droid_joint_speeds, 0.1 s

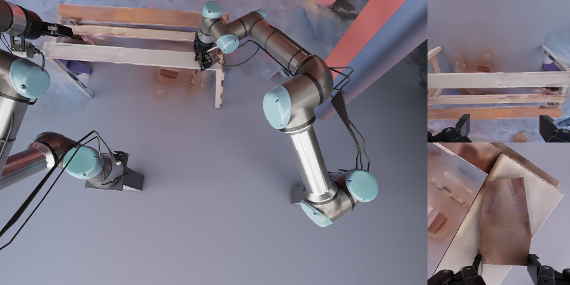R joints 126 -35 52 -107 -76 -86, 556 138 456, -14 19 -97, -85 -52 2, 60. L joints 72 -127 111 -102 -82 -14, 369 557 847, 49 -1 -87, 3 100 0, 87. Camera -143 19 1517, 28 2 -96, 8 -100 1

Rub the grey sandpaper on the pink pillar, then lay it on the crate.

[0.03, 0.01, -0.11, 0.38, -0.14, -1.44, 0.50, 0.00, 0.00, 0.00, 0.00, 0.00, 0.00, 0.00]
